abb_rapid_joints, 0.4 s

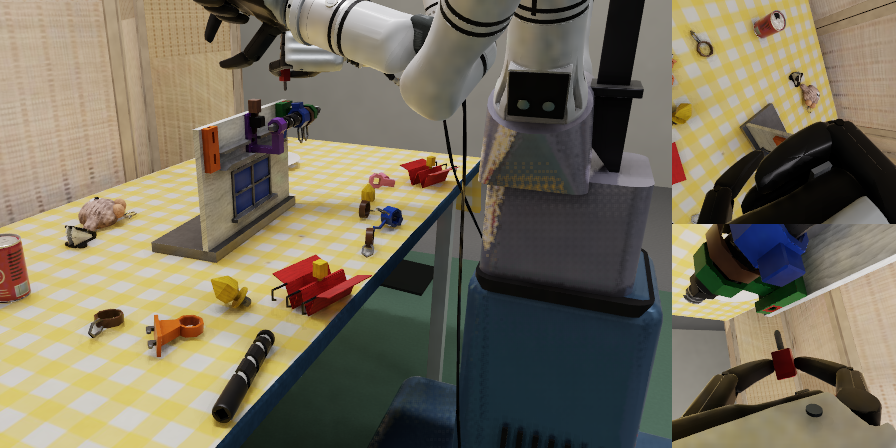R joints 85 -84 -19 -114 -33 105 -87, 479 -126 264, 75 -40 -53, 57 80 20, 15, tips -7 80 131, -5 120 138, -14 89 85, -32 88 81, -51 93 79. L joints 1 -63 -26 -131 95 71 63, 364 265 338, 66 -14 -73, 66 -36 66, 33, tips 13 68 134, 15 123 141, 20 86 84, 37 87 77, 55 94 72. Camera -49 878 391, 36 -86 -35, -92 -39 0
T_ROB_R: MoveAbsJ [85.3,-84.4,-18.7,-113.7,-32.9,104.7,-87.0], vmax, fine, tool0;
T_ROB_R: g_MoveTo 15.4;
T_ROB_R: Set_thumb [-7.3,80.1,131.5];
T_ROB_R: Set_index [-5.2,120.2,137.8];
T_ROB_R: Set_middle [-13.9,88.6,85.5];
T_ROB_R: Set_ring [-31.9,88.0,81.1];
T_ROB_R: Set_little [-51.1,93.5,78.8];
T_ROB_L: MoveAbsJ [1.5,-62.9,-25.6,-130.7,95.1,71.3,63.5], vmax, fine, tool0;
T_ROB_L: g_MoveTo 33.0;
T_ROB_L: Set_thumb [13.2,68.0,134.1];
T_ROB_L: Set_index [15.5,123.4,140.7];
T_ROB_L: Set_middle [20.2,86.1,83.8];
T_ROB_L: Set_ring [37.4,87.4,77.2];
T_ROB_L: Set_little [55.5,94.1,72.5];

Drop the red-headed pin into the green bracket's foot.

T_ROB_R: MoveAbsJ [84.9,-88.4,-17.5,-110.9,-30.4,106.2,-89.5], vmax, fine, tool0;
T_ROB_R: g_MoveTo 0.0;
T_ROB_R: Set_thumb [-7.3,79.9,131.5];
T_ROB_R: Set_middle [-13.9,88.6,85.4];
T_ROB_R: Set_little [-51.1,93.5,78.7];
T_ROB_L: g_MoveTo 33.4;
T_ROB_L: Set_thumb [13.2,68.2,134.1];
T_ROB_L: Set_index [15.5,122.6,140.4];
